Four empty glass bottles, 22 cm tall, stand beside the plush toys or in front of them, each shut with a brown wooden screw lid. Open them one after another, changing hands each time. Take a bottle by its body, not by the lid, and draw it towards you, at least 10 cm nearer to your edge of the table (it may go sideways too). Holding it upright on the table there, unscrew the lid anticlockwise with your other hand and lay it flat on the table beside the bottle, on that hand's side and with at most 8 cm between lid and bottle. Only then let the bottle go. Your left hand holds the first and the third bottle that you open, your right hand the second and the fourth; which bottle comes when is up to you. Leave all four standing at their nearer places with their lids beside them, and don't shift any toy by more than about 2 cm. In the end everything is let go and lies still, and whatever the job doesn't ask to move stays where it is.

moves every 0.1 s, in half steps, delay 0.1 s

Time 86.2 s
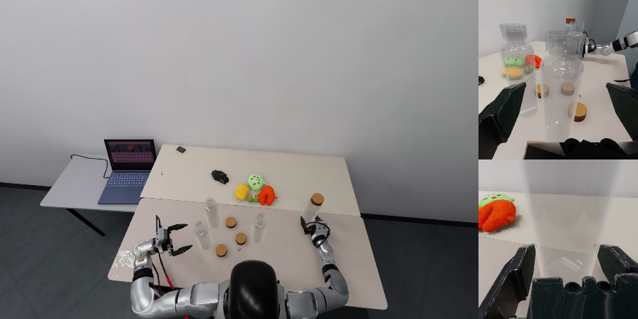C550 R583740364480516597598500521063e584713281 L452709329593504535535497407081e428697272

R503502500500500500460 L500490503
R500500500500500500460 L500490503
L502486504507502498500
L502486504507502498500
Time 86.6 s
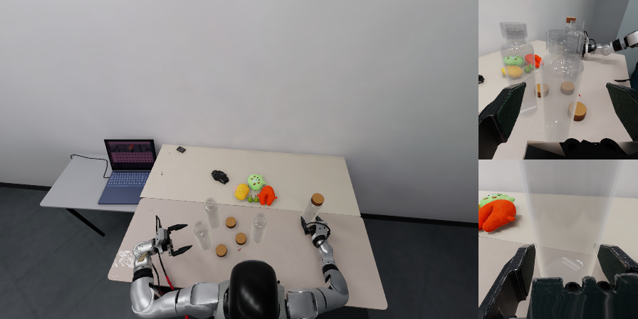C550 R583740364480516597598500521063e584713281 L452709329593505536536496407081e428697272

R499494499 L507474507508504494500
R496488496 L512462511511508488500
R491480492500496500490 L528442514512512484500
R487474491 L542430513512514481500
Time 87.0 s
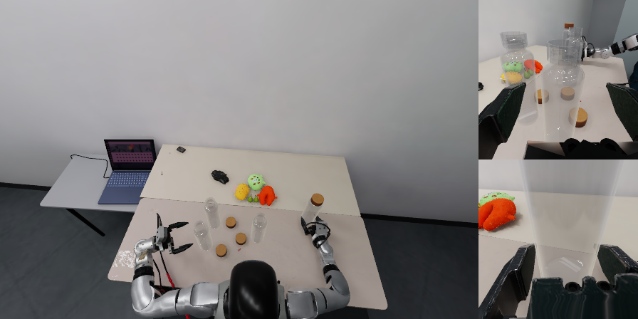C550 R583740363479517596598499521063e584712280 L454706330594500533533498406081e428697273

R488470492503496503490 L549432512509512481500
R487472494506496503490 L556430510509510484500
R488476495506496503490 L561432507509510487500
R487480494506496503490 L565430505509510490500
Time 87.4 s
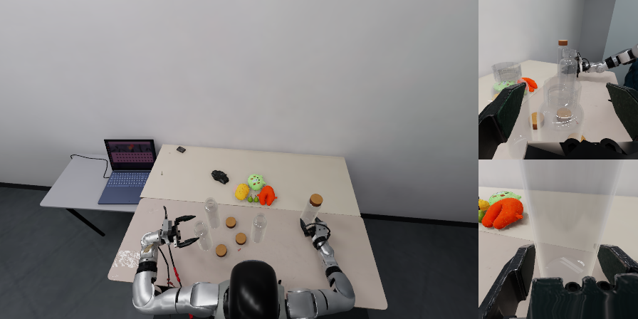C550 R581738360477519595597499524063e586710277 L462696332596490527527498404081e428696275

R493478496507498504490 L547446505508506491500
R493480496507498504490 L550448502507506493500
R493480496507498501490 L558446501507506493500
R491482495507498501490 L571438499508508494500
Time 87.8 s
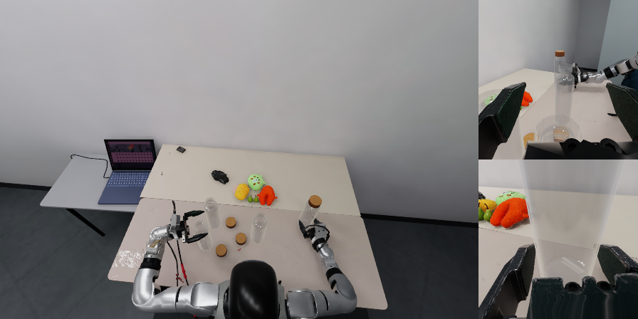C550 R579738359474519595597500526063e587709276 L471689333596486524523498403081e428694277

R493482499507498501490 L551456497504506496500
R491484498507498501490 L551460497503504497500
R491484495506496500490 L561456498503504497500
R488484492506496500490 L573448496506506497500
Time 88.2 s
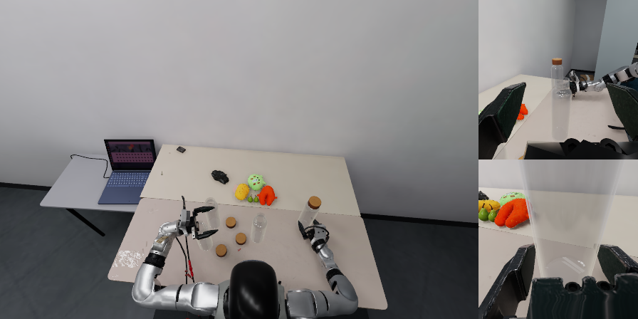C550 R578738357473519595596501527063e587708275 L481682334597485521521499402081e428692280

R493484496506496500490 L552466496501506496500e506506527
R490486496507496501490 L552472499499504499500e507510531
R488486495506496500490 L561468498500504500500
R485486492506496500490 L576464496502506504500
